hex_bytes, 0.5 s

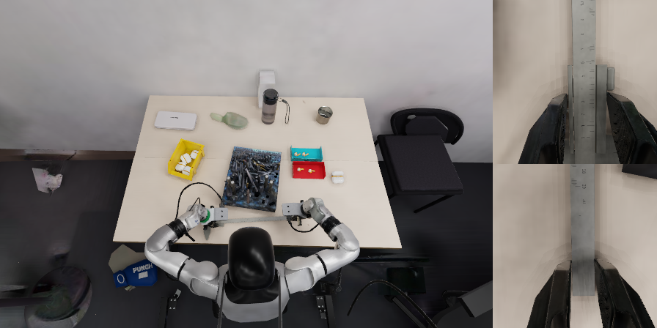R 183 1062 282, -40 92 -3, -4 1 100, 17. L -132 1062 263, 38 93 1, 4 0 -100, 29. Camera 1076, -1 89 45, 100 1 0

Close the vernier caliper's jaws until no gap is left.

8047F38078198057E89C0807809808800800800FFF
